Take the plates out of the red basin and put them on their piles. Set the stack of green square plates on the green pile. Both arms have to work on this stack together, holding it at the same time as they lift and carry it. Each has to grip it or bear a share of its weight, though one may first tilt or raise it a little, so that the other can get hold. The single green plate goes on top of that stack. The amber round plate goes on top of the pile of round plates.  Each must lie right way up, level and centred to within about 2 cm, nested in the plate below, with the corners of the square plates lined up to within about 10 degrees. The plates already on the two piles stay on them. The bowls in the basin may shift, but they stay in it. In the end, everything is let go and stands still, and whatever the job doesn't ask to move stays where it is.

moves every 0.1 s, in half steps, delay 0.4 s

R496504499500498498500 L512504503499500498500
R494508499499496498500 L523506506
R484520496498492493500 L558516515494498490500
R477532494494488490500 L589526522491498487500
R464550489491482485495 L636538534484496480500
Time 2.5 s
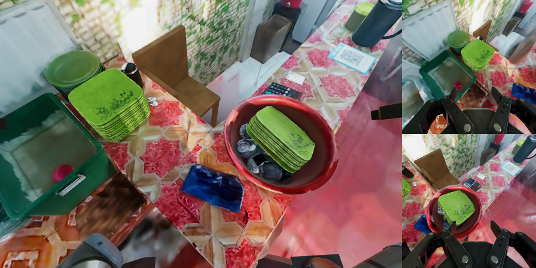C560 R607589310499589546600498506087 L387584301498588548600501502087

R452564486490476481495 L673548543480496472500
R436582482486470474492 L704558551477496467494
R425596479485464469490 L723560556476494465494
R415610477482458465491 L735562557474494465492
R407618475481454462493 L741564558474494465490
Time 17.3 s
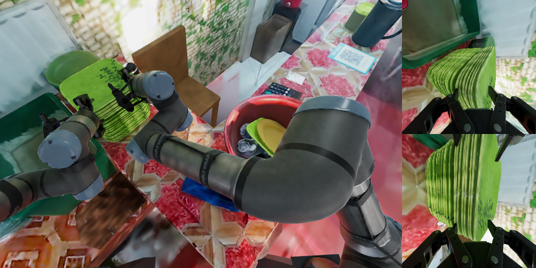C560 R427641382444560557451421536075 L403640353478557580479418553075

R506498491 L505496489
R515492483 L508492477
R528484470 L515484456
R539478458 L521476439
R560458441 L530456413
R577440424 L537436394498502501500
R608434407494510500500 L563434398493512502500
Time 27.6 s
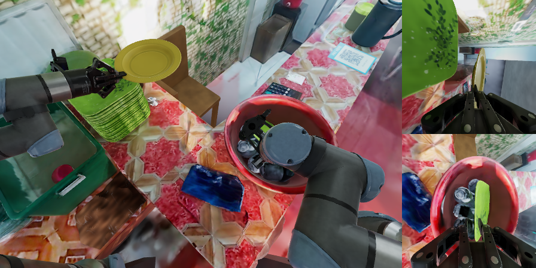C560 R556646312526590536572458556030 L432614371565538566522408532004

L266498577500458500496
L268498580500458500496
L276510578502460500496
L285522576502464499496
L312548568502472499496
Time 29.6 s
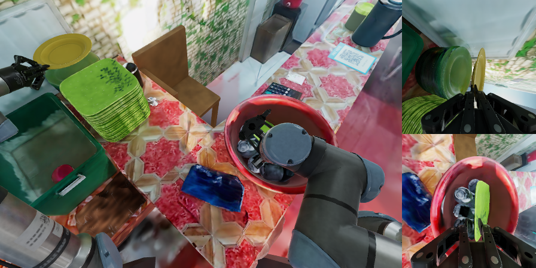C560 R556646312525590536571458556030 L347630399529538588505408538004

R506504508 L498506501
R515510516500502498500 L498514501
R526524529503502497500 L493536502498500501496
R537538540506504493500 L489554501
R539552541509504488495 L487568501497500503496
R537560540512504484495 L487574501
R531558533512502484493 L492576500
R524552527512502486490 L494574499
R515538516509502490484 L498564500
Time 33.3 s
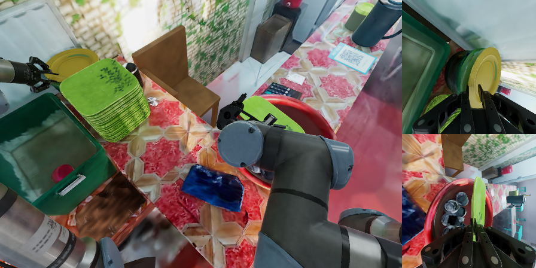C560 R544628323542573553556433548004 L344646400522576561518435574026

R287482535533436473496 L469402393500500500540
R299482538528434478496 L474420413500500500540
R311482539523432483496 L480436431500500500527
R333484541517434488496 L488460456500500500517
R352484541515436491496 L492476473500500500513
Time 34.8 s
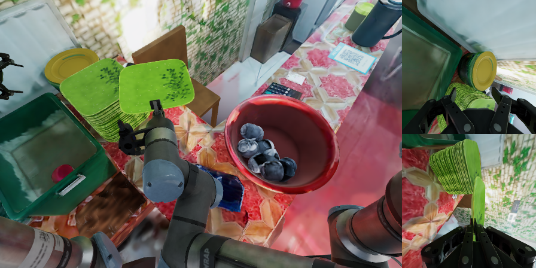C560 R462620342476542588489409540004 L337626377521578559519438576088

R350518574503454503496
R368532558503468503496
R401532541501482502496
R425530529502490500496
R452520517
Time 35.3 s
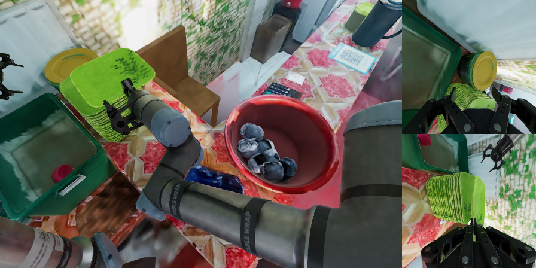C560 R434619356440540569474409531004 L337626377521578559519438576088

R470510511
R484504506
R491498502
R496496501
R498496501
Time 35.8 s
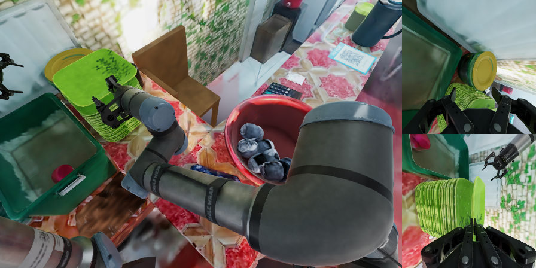C560 R420624362433540563471408527004 L337626377521578559519438576088

R498496500
R498496500
hold
hold
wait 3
R498512500
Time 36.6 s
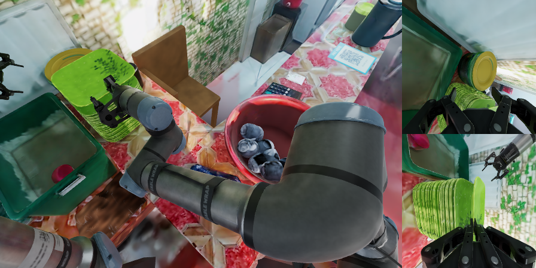C560 R419624363433539563471408527004 L337626377521578559519438576088

R498522501
R494542500500502502496
R492558500
R492560500500504502496
R492558500
R496544501
R498530500
R500518500
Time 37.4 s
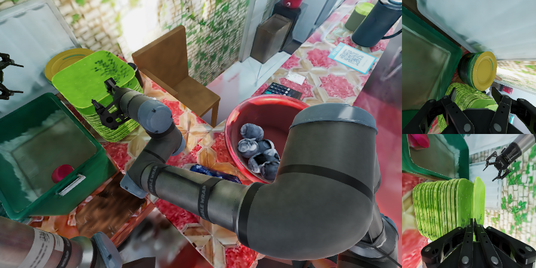C560 R418627363433538563472408527004 L337626377521578559519438576088

R500510500
R500508500
R502506500
R502504500
hold
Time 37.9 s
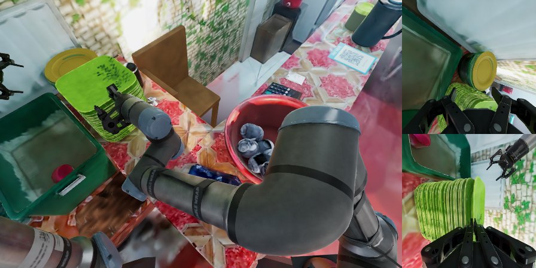C560 R417633363433538564473408527004 L337626377521578559519438576088

hold
hold
hold
R498496501502500500514
R498492501502500500509
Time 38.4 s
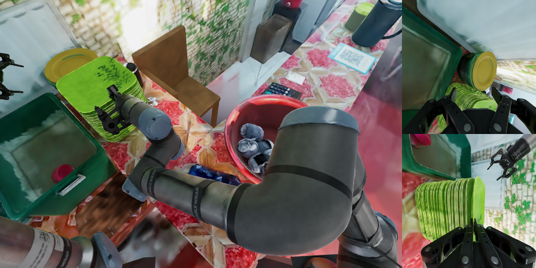C560 R417633363433538564473408527004 L337626377521578559519438576088

R495488503489500487518
R495484505477500476518
R495486503461500459514
R497488503451500450512
R500490500448500446507
R503490497447500448500
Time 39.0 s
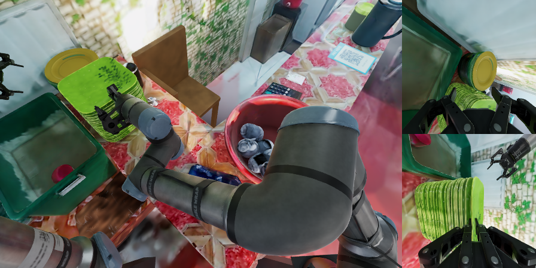C560 R417633363434540564472408528013 L337626377521578559519438576088

R514486487460500461500
R524480479473500475500
R538468464485500486507
R549456452493500494507
R565430438497500497534
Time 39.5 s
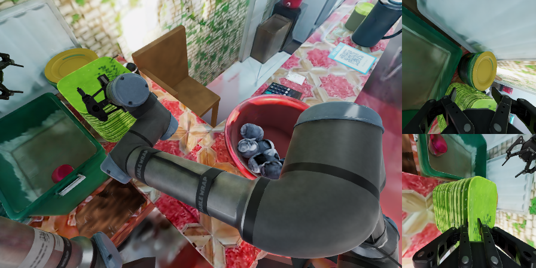C560 R416633363448568551451427548026 L337626377521578559519438576088

R577412424499500498534
R580400421498500500540
R580396421500500500540
R566412434500500500540
R552428447500500500529
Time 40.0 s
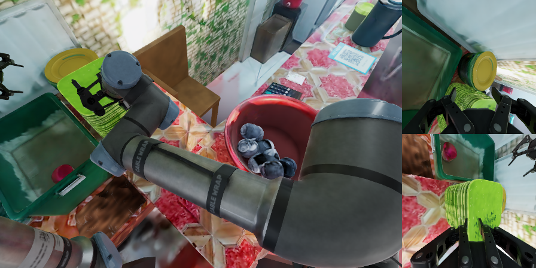C560 R422628358454577544445436554032 L337626377521578559519438576088

R535452466500500500520
R522470479500500500515
R511484488500500500507
R505490495
R503494497
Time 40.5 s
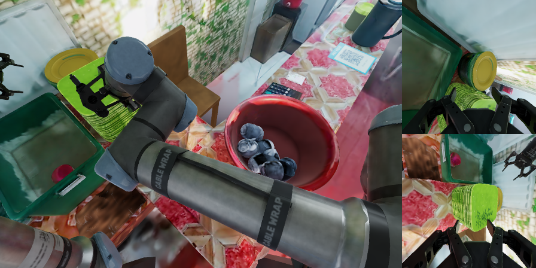C560 R432615348454577544445436554076 L337626377521578559519438576088

R500496498
hold
hold
hold
hold
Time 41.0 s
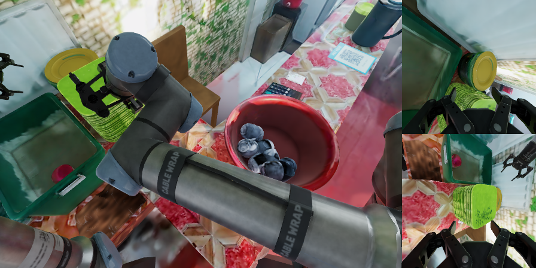C560 R435612346454577544445436554087 L337626377521578559519438576088

hold
hold
hold
hold
hold
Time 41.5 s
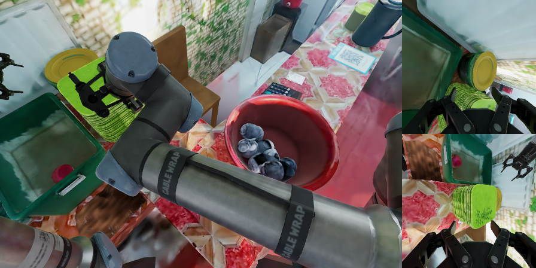C560 R435612345454577544445436554087 L337626377521578559519438576088

hold
hold
hold
hold
hold
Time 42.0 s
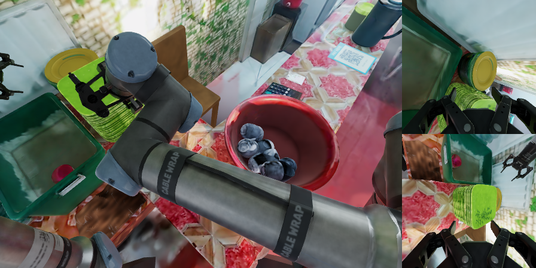C560 R434612346454577544445436554087 L337626377521578559519438576088

done
